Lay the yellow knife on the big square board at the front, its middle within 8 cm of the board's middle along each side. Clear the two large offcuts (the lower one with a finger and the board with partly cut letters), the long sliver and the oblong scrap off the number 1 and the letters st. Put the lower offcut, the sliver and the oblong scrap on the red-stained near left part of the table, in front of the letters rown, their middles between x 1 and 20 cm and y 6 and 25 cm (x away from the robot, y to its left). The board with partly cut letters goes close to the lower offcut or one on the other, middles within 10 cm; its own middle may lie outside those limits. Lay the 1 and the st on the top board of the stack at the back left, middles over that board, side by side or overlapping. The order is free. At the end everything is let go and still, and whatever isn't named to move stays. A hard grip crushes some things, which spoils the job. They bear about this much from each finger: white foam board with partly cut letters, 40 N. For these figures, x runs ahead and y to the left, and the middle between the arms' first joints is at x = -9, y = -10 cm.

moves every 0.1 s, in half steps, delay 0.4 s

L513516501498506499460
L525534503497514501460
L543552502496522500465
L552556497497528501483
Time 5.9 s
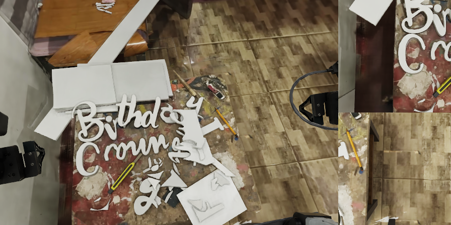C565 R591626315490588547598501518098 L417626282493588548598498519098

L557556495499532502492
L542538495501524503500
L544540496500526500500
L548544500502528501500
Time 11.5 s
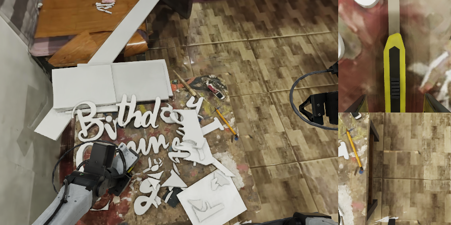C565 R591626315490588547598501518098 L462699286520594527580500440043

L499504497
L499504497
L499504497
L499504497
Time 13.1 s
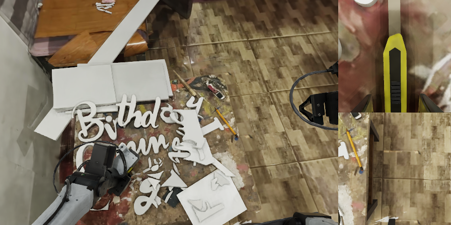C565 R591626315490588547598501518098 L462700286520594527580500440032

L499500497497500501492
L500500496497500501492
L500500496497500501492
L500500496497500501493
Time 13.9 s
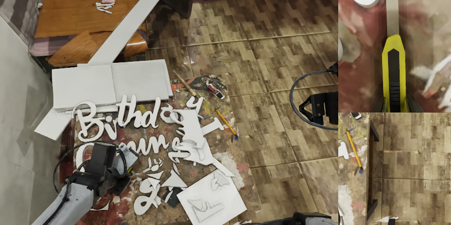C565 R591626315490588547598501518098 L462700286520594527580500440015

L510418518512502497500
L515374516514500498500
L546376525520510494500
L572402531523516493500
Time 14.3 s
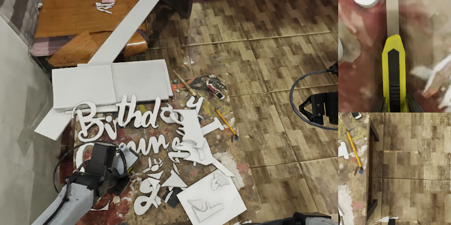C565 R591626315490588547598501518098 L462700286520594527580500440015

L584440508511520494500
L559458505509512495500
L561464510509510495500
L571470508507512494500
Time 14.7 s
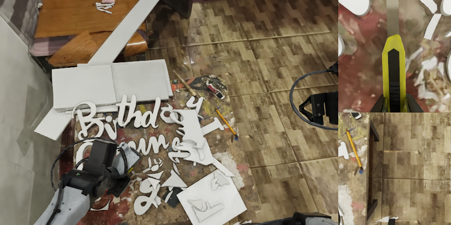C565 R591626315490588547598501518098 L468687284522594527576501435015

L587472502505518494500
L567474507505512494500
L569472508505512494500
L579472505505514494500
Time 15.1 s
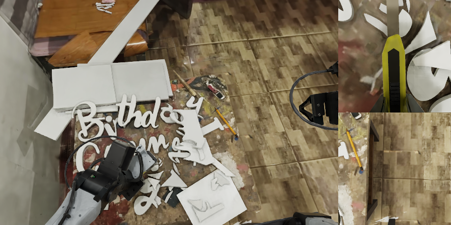C565 R591626315490588547598501518098 L478686281525594523568500427015

L592472500505518494500
L573474505505512494500
L573474505505512494500
L580474504505514494500
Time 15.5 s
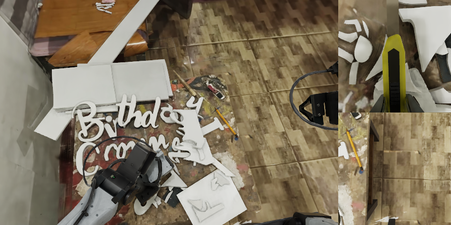C565 R591626315490588547598501518098 L490686278527594518560498420015

L593474499503518493500
L574474501503512493500
L574474501503512493500
L582474498502514492500
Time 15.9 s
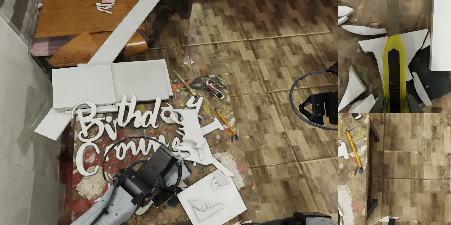C565 R591626315490588547598501518098 L502686276529595515551498414015

L597474496502518492500
L578474498502514492500
L578488498501514489500
L576498497501516489500
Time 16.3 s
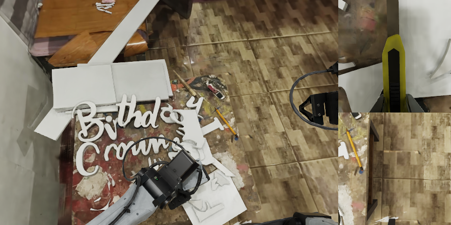C565 R591626315490588547598501518098 L513686273530595511542497409015

L578504494500516491500
L567496498501514489500
L550494505503510488500
L536496512506506487500
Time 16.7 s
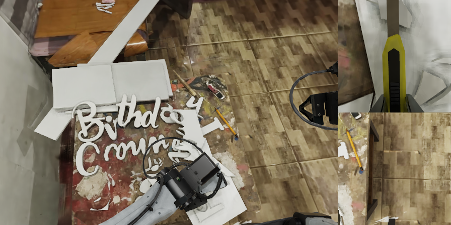C565 R591626315490588547598501518098 L523688271529595507534496406015

L528502511505504489500
L521506507504504491500
L513508501503502495500
L507510499
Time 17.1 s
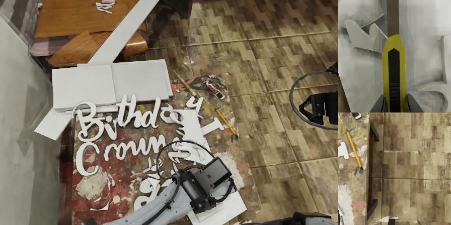C565 R591626315490588547598501518098 L529692270530595505530496405015

L506512501503502499500
L505512503504500500500
L505514503506500501500
L505508504506498501500
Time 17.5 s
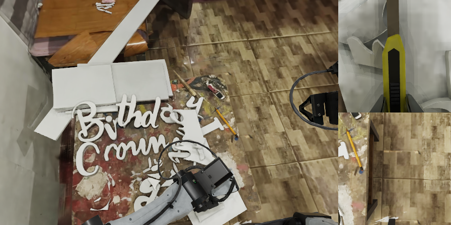C565 R591626315490588547598501518098 L531694270532594507530497405015

L504504506
L502504505
L502504505
L502504505
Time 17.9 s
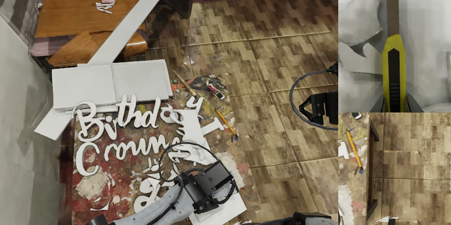C565 R591626315490588547598501518098 L531696270532594508529499404015

L503504503
hold
hold
hold
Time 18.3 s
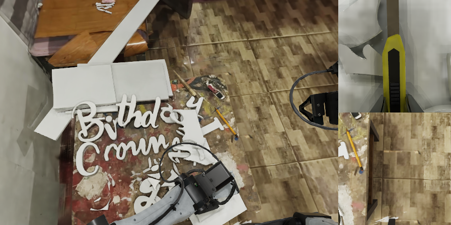C565 R591626315490588547598501518098 L531696270532594509529499404015

hold
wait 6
L497502501500500500515
L497502501500500500515
L500498500500500500509
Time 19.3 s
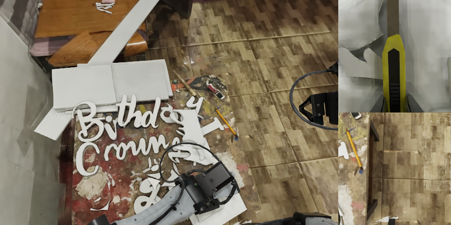C565 R591626315490588547598501518098 L532696270532594509530499405015

L504488502
L505488503
L505488503
L512472508503502493500
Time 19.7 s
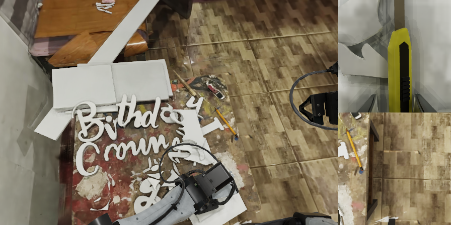C565 R591626315490588547598501518098 L531698270531595509530499405029

L519454511506502487500
L520412514508502486500
L521370516510502483500
L522360534514488480540
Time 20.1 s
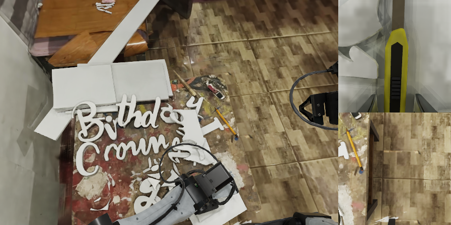C565 R591626315490588547598501518098 L531698270531595509530499405029

L527360552518474475540
L515392559514462478540
L501420564512452483529
L493432572511448485517
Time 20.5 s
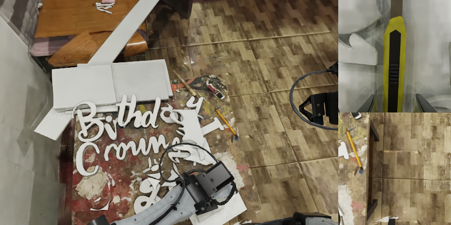C565 R591626315490588547598501518098 L530692270529595509531500405050

L496432575513446486500
L496438575511444485500
L494446574510444487500
L490456575509444489500
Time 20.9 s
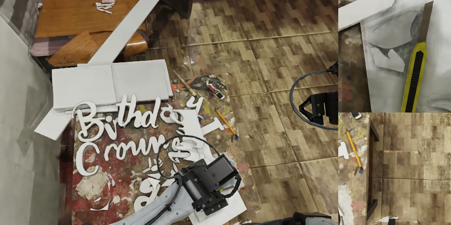C565 R591626315490588547598501518098 L530685277529594519549503413097

L488462574509444491500
L488460574509444491500
L488458574509444489500
L487456576512444488500
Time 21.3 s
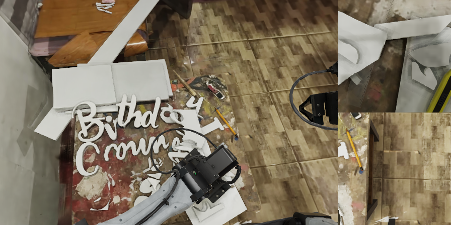C565 R591626315490588547598501518098 L529682286525592531570505429097

L487458576511442490500
L487458576511442490500
L487458576511442490500
L483458580513442491500
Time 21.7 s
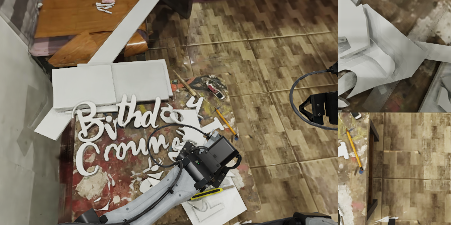C565 R591626315490588547598501518098 L526682295516591538587506450097

L483458585514444489500
L488458565514460489500
L486462560511460490500
L488464556510458492500
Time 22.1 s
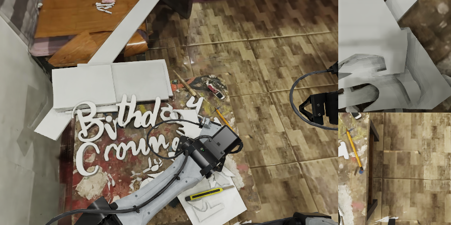C565 R591626315490588547598501518098 L524681305504590542597507476097

L494466552511464490500
L492478541510470492500
L492482532510476493500
L496484529510478493500
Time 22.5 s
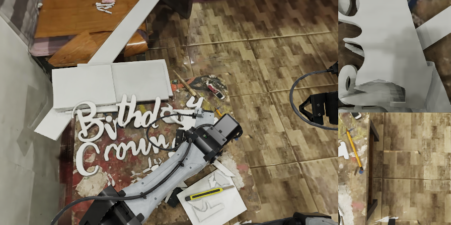C565 R591626315490588547598501518098 L522681312495589545600507497097

L495484526509482495500
L495478524507484494500
L496476522511488496500
L496478522513490500500
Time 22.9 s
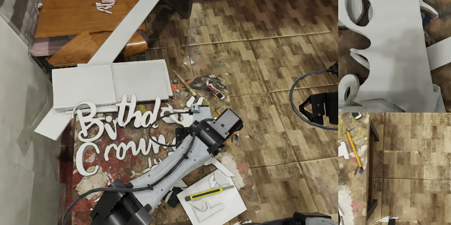C565 R591626315490588547598501518098 L521684316490588546599506510097

L495482520514492502500
L499484517513494501500
L500482513509496500500
L500482509507498499500
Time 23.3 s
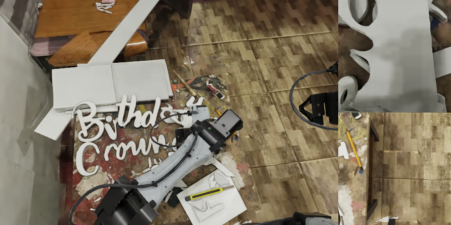C565 R591626315490588547598501518098 L521685317487588546599507516097

L500482509
L501480507
L499482506
L499482506
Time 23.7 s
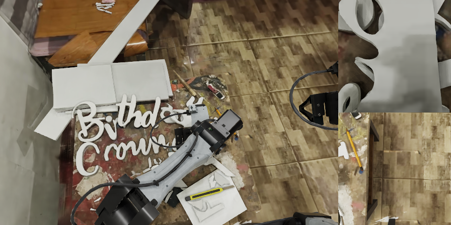C565 R591626315490588547598501518098 L520686318484586549598508518097

L499482506
L500482504
L500482504
L500482504
L500482504
L500482504
L500482504
L501484503
L503484503
L503484503
L503484503
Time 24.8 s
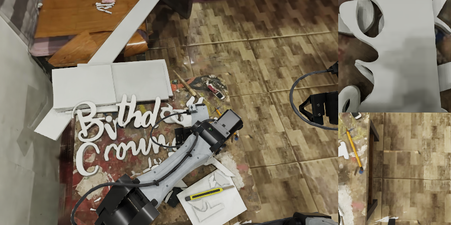C565 R591626315490588547598501518098 L520685319484585550598507519097

L503484503
L503484503
L504484502
L504484502
L503484503
L503484503
L503484503
L504484502
L504470502504500495500
L504456500508502493500
L504466500508502493500
L503476499507502494500
L497506497503502499500
L494528493497502503500
L493530490
L496532494
L494538493496502505500
L494538493495502506500
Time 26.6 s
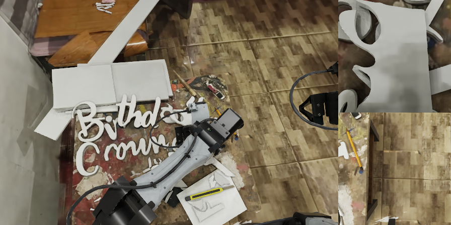C565 R591626315490588547598501518098 L520684320486584552598504519097

L495538491493502506500
L494542493493502506500
L494548493492502507500
L493554490492502507500
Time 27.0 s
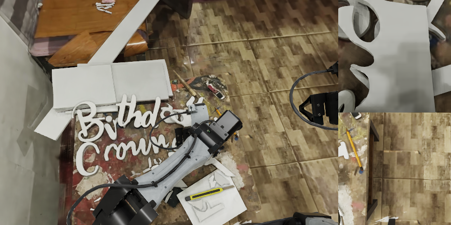C565 R591626315490588547598501518098 L521685320487584553598503519097

L493556490491502509500
L492550490492502507500
L492544490492502507500
L493540490492502507500
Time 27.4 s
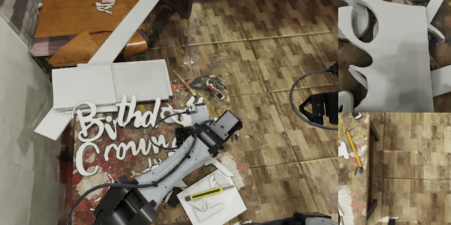C565 R591626315490588547598501518098 L521686320487584553598503519097

L493536490492502507500
L493536490492502507500
L493536490493502506500
L493536490493502506500
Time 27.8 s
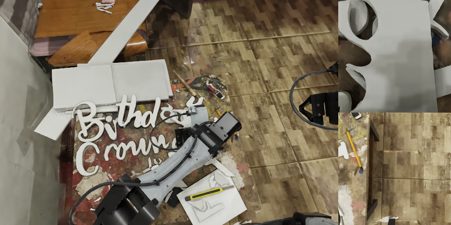C565 R591626315490588547598501518098 L521688320487584553598504519097

L493536490492502507500
L493536490492500507500
L493536490493502506500
L494534493493502506500
L494532493493502506500
L495532491493502506500
L495532491493502506500
L495532491493502506500
L494532493493502506500
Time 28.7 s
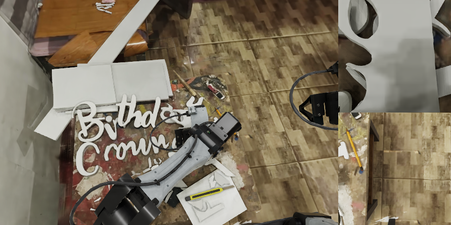C565 R591626315490588547598501518098 L521688320486584552598504519097

L494532493493502506500
L494530493496502505500
L497526492496502505500
L495526491496502505500
L494524493496502505500
L494524493496500505500
L496522494496502505500
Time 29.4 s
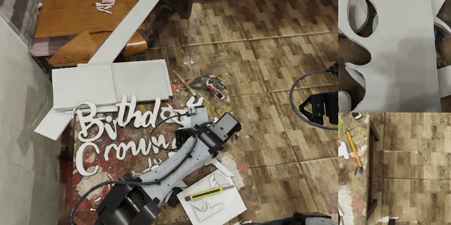C565 R591626315490588547598501518098 L520690320486584552598505519097

L496522494496502505500
L496522494496502505500
L494530493493502506500
L493536490492502507500
L493540490492502507500
L493540490492502507500
L495532491493502506500
L495524491494502504500
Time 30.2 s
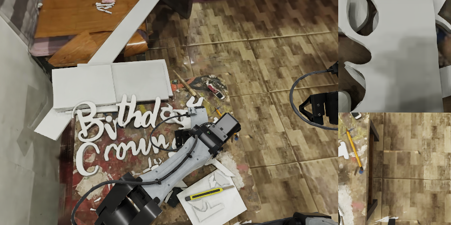C565 R591626315490588547598501518098 L520691319485585551598506519097

L496512494
L498504495497502501500
L500496496500502500500
L501490498
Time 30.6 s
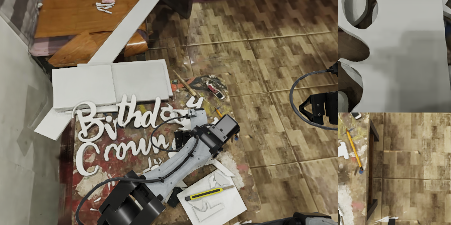C565 R591626315490588547598501518098 L520694319484585550598508519097

L499490497
L501490498
L501490498
L501490498
L501490498
L501490498
L501490498
L501490498
L501490498
L501490498
L501490498
L501490498
L501490498
L503490499
L503490499
L503490499
L503490499
L502490501
L502490501
L503490499
L503490499
L502490501
L503490499
L503490499
L502490501
L504486502503500495500
L504482502503498493500
L503484499
L503484499
L501488498502500496500
L501492498501500498500
L501492498
L503492499
L503492499
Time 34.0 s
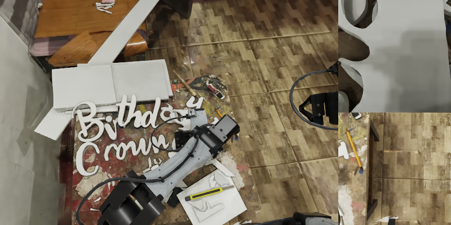C565 R591626315490588547598501518098 L520694319484585550598508518097

L503492499
L503492499
L503492499
L503492499
L502492501
L500494500
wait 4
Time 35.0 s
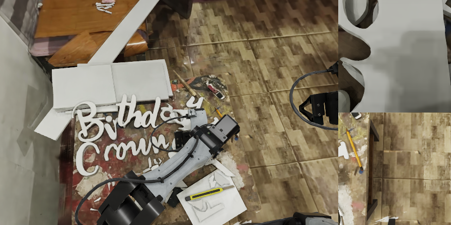C565 R591626315490588547598501518098 L520693319484585550598508518097

hold
hold
hold
hold
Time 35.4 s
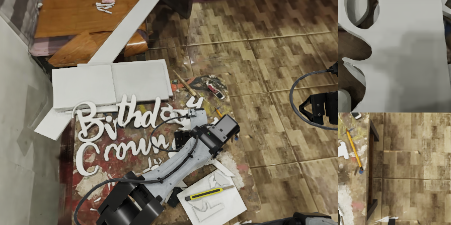C565 R591626315490588547598501518098 L520693319484585550598508518097

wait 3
L500500500500500500495
L500500500500500500495
L500500500500500500492
L500500500500500500492
L500500500500500500492
L500500500500500500492
